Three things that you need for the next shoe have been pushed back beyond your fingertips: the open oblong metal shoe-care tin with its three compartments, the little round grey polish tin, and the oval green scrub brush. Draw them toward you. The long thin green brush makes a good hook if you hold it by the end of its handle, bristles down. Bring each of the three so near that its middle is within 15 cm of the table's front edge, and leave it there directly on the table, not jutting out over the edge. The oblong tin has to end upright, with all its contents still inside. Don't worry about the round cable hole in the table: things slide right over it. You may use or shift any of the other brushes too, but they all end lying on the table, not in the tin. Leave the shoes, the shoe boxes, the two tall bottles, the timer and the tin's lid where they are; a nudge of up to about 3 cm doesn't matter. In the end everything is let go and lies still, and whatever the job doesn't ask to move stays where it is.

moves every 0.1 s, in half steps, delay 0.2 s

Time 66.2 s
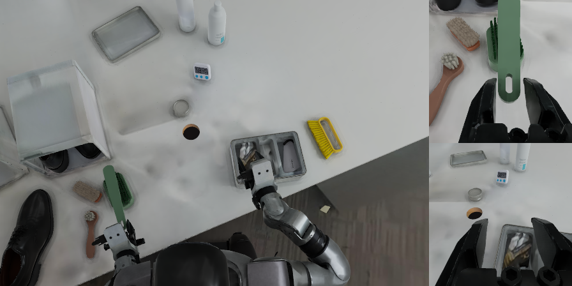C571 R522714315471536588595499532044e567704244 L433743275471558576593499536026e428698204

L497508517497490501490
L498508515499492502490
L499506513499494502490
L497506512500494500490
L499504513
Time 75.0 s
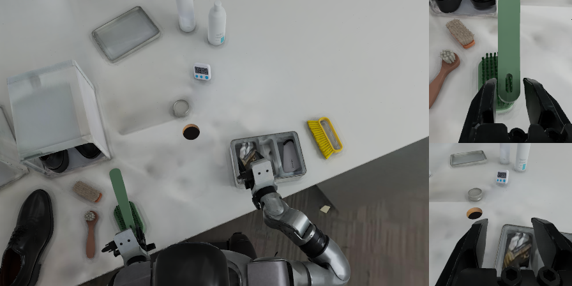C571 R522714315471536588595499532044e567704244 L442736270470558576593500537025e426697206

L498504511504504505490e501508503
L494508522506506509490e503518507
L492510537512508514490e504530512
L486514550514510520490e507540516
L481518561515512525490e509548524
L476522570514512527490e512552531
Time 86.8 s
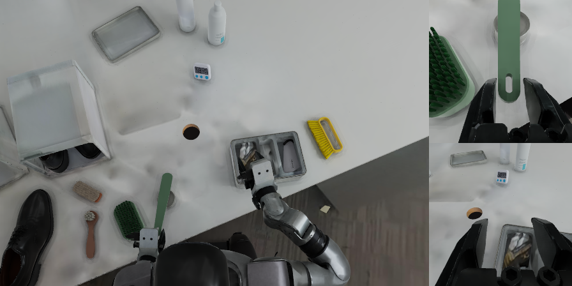C571 R522714315471536588595499532044e567704244 L457753270507567574600500490025e442704198

L502508471494498499490
L501510475494498499490
L502510478491500499490
L501504482491500499490
L500498484491498499490
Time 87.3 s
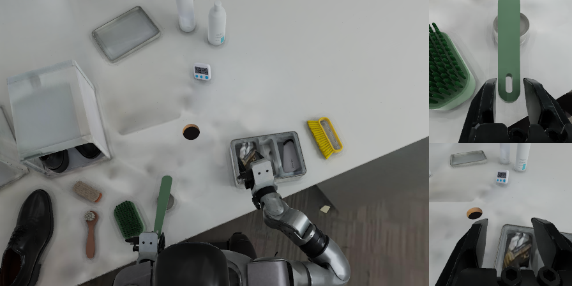C571 R522714315471536588595499532044e567704244 L457753268507567574599500490025e442702196

L502476492499498497490
L502460497507498497490
L508468502505502499490
L514484508504504498490e486500508
L516498508498508499490e483510513
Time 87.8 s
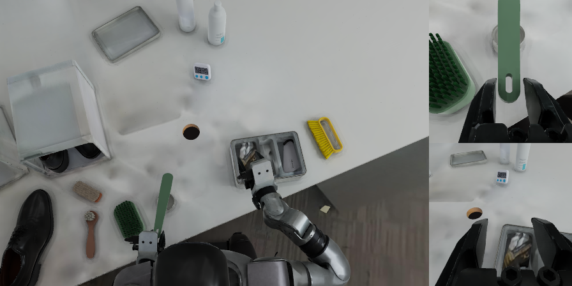C571 R522714315471536588595499532044e567704244 L458748269509564576599500489025e442701196

L519504500495508497490
L517504499493504496490
L515506498493504496490
L515506495493504496490
L513506494494504499490
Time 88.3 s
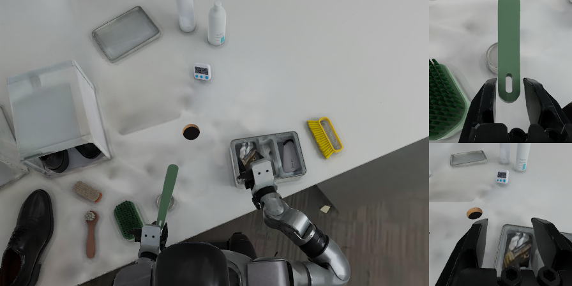C571 R522714315471536588595499532044e567704244 L461745275513560579598501483025e439705200

L513506494494504499490
L513506494494504499490
L510506492495502497490
L510506492493502496490
L510506492493502496490e491500506
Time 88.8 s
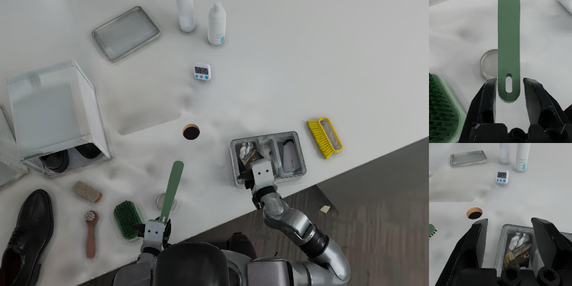C571 R522714315471536588595499532044e567704244 L463745277516559579598501479025e439708202

L508508491492502498490e490500505
L511498493495504497490
L515486498498506496490
L512490496495506497490
L506500490492502498490
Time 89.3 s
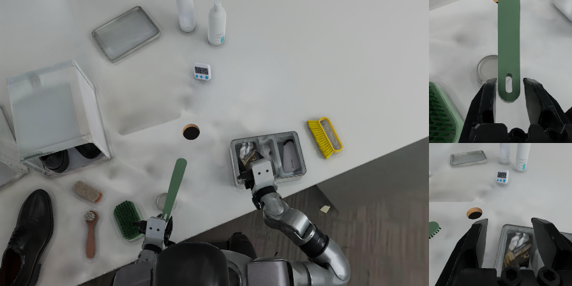C571 R522714315471536588595499532044e567704244 L465743280519557580597501476025e437709204

L503510483492500498490
L499506486
L499506486
L499510486494500499490
L499506490
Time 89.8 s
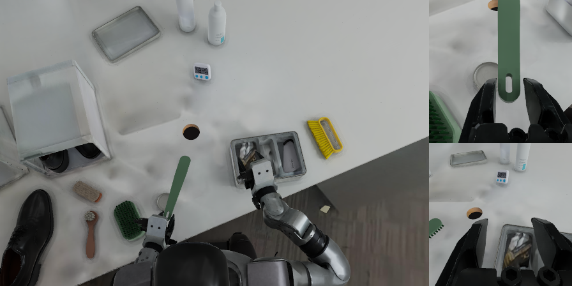C571 R522714315471536588595499532044e567704244 L466742280521558579597500474025e437710205

L499504495
L500504496
hold
hold
hold
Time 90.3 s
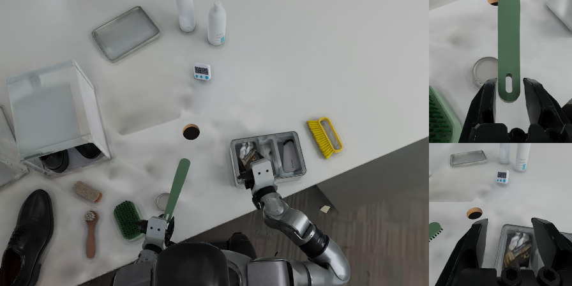C571 R522714315471536588595499532044e567704244 L466743279521559578597500474025e437709205

hold
L510504506500502500490
L518508513500504500490
L526512516500508500490
L526516516500508500490
L526516516500508500490
L527514517502508501490
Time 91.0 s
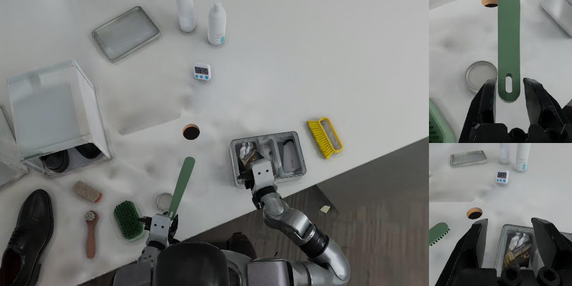C571 R522714315471536588595499532044e567704244 L470744281525558577596499471025e437713208

L526512516502508501490
L524514515503506499490
L523516516503506499490
L526514518503508499490
L528512519503508499490
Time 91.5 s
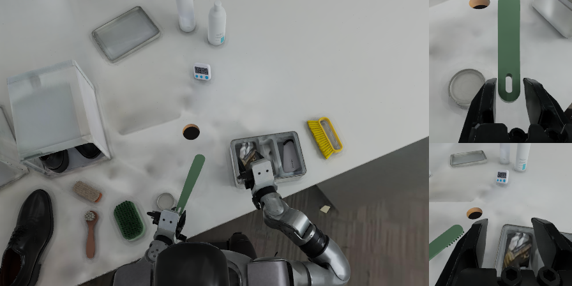C571 R522714315471536588595499532044e567704244 L475748284529558577594499466025e439718213

L527514517503508499490
L527516517502508501490e501516529
L525514517503508499490
L521518512503506499490
L515526507
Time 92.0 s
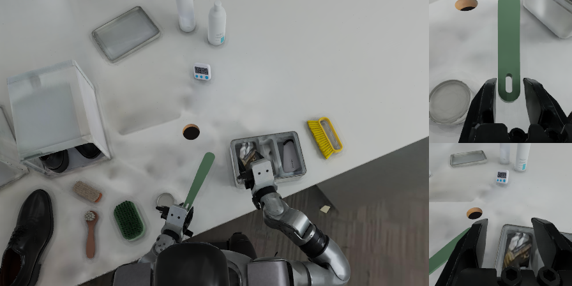C571 R522714315471536588595499532044e567704244 L480750288533556576592499461025e440721217

L513528510
L510528511504502498490
L510528511
L510528511503504499490
L511522509
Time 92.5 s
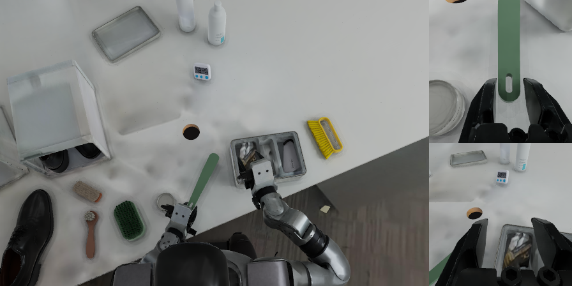C571 R522714315471536588595499532044e567704244 L482758289534557575591499459025e441722220

L508520507
L506518506
L505514508
L505508508
L506506506
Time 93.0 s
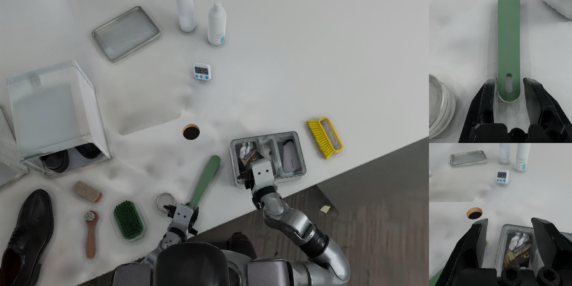C571 R522714315471536588595499532044e567704244 L482763290535557575591499458025e442723221

L504506505
L502504504502502501519
L503504502502502501519
L503502502502502501515
L504498505
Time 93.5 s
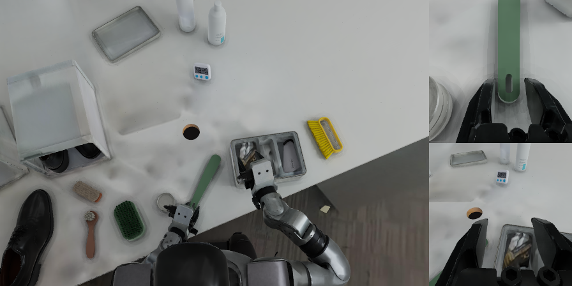C571 R522714315471536588595499532044e567704244 L483765290535556575591499458041e442724222

L504496505
L502496504
hold
L502490501
L502480501
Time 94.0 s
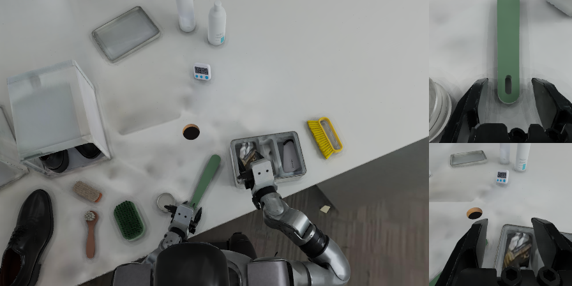C571 R522714315471536588595499532044e567704244 L483765290536555575591499458043e442724222

L502460501
L500446500
L497428501504498498500
L496418502508498495500
L493420503510498495500
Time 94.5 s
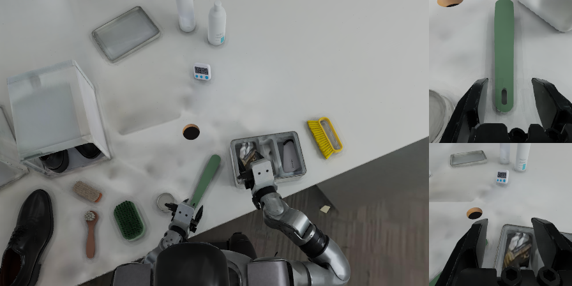C571 R522714315471536588595499532044e567704244 L484755291537554576590500456043e441723221

L493426503511498493500
L495448501506498494500
L496464502
L496484500
L497492501
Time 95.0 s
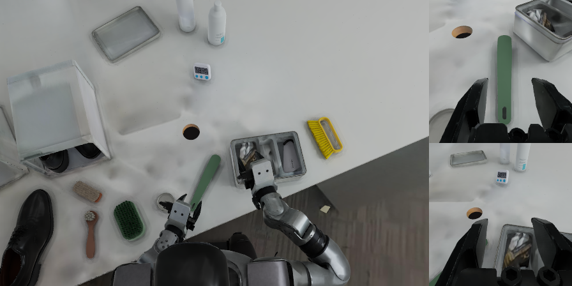C571 R522714315471536588595499532044e567704244 L484742291538547579590499457043e440722221

L497496501
hold
hold
hold
hold
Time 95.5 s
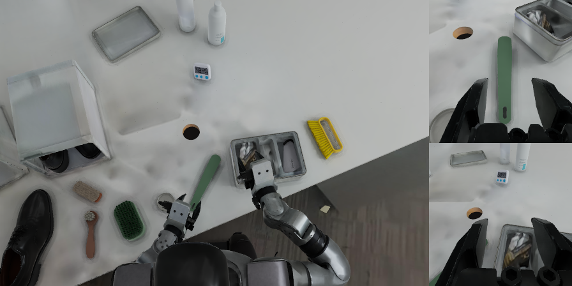C571 R522714315471536588595499532044e567704244 L483741291538548579590499457043e440722221

hold
hold
hold
hold
hold
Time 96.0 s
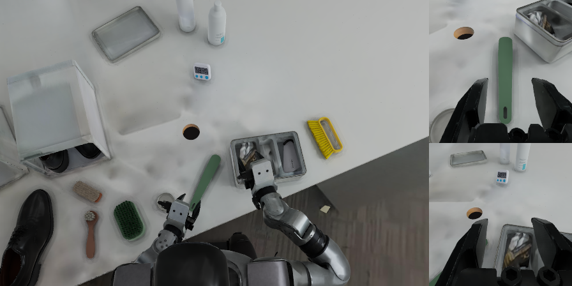C571 R522714315471536588595499532044e567704244 L483740291538548579590499457043e440722221

hold
hold
hold
hold
hold
